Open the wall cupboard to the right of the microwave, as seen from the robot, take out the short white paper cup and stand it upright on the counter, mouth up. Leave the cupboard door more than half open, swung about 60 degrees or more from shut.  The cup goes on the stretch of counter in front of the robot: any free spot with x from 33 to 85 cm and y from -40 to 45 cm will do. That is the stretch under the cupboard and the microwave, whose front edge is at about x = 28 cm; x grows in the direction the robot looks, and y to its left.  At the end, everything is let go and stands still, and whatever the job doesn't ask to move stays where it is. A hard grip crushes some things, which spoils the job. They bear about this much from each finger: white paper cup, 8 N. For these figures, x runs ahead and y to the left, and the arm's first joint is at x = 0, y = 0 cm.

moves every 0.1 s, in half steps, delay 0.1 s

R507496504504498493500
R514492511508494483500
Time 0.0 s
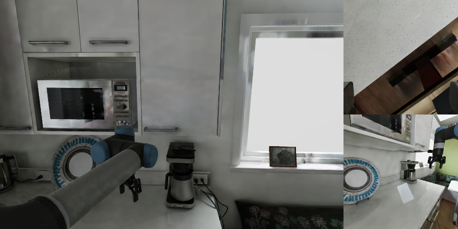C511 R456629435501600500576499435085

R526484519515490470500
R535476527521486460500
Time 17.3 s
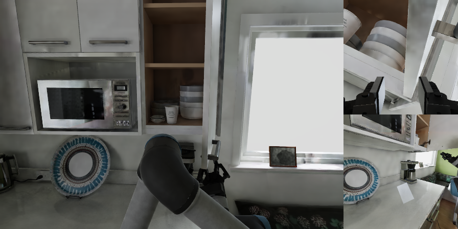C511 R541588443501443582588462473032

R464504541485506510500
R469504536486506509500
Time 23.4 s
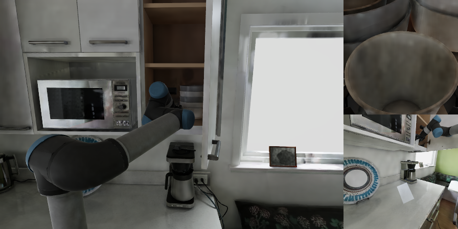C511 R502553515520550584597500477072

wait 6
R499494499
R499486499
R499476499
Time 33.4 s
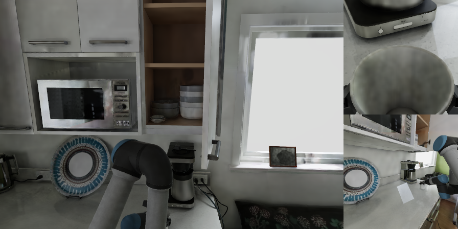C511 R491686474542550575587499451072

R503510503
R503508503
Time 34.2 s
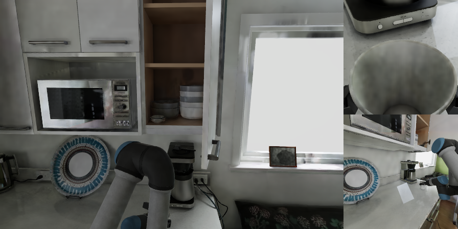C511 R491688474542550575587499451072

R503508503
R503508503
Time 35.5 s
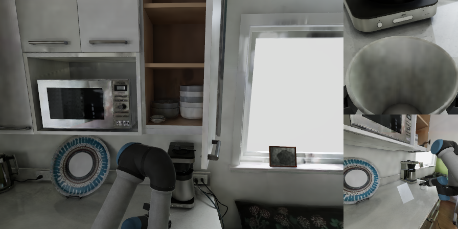C511 R491689474543550575587499451072

R499500499500500500513
R499500499500500500505
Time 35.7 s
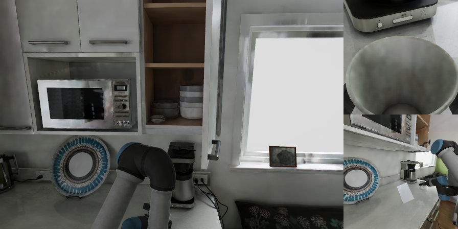C511 R491689474543550576587499451085

hold
hold
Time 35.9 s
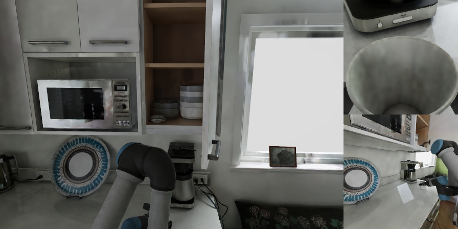C511 R491689474543550575587499451085

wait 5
R493488487
R484478474
R472454451
R463434435
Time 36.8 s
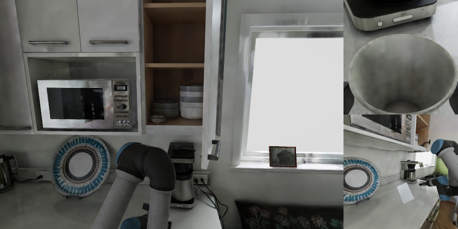C511 R489687471542550575587499451085

R461408428
R461386428
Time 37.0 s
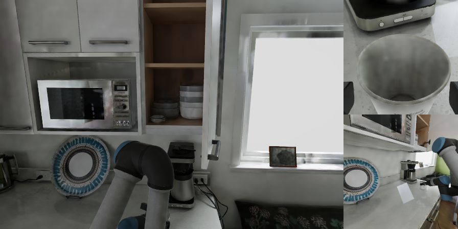C511 R487684468542550575587499451085

R467380439
R474378451
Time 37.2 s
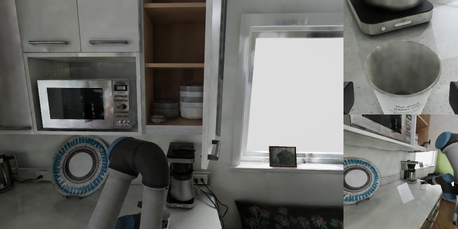C511 R485677464542550575587499451085

R483410468
R489438479
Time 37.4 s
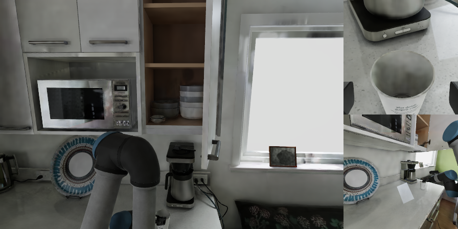C511 R484669461542550575587499451085

R494466489
R497482494
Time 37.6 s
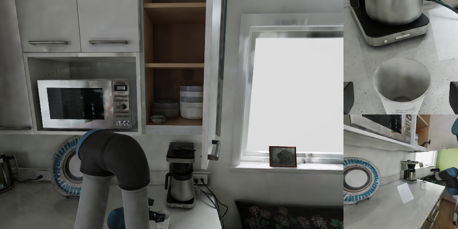C511 R483666460542550575587499451085

R500490497
R501494499
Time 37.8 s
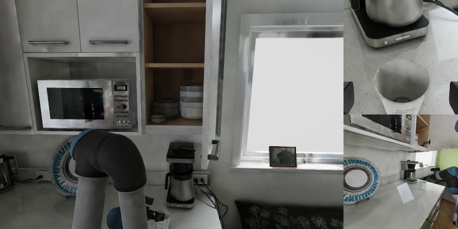C511 R483665460542550575587499451085

hold
hold
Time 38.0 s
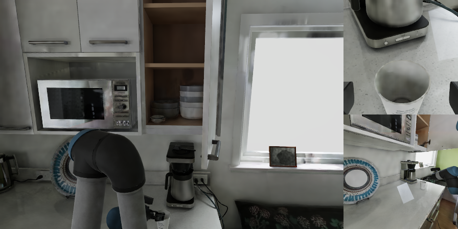C511 R483665460543550575587499451085

hold
hold
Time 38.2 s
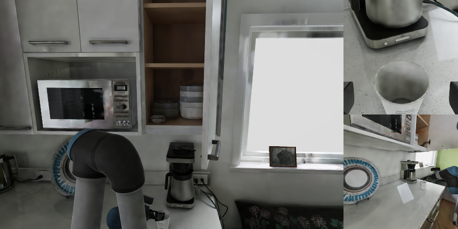C511 R483665460543550576587499451085

hold
hold
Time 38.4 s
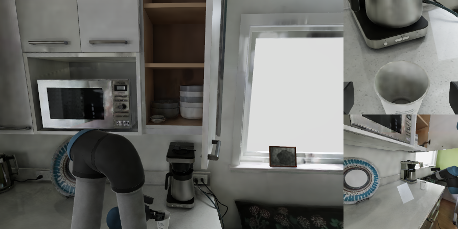C511 R483665460543550576587499451085

hold
hold
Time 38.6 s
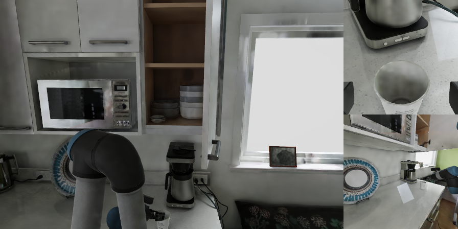C511 R483665460543550576587499451085

hold
hold
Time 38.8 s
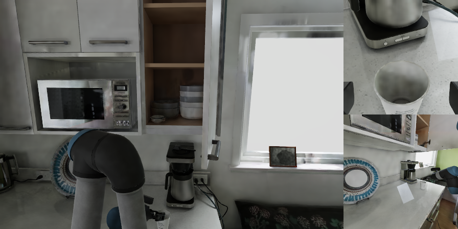C511 R483665460543550575587499451085

hold
hold
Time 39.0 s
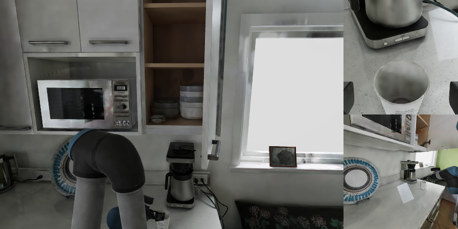C511 R483665460543550575587499451085

hold
hold
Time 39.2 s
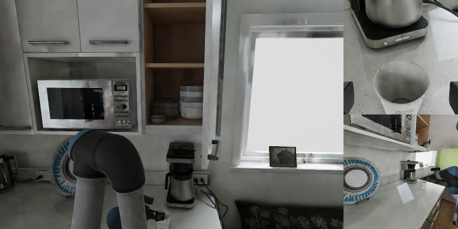C511 R483665460543550575587499451085

hold
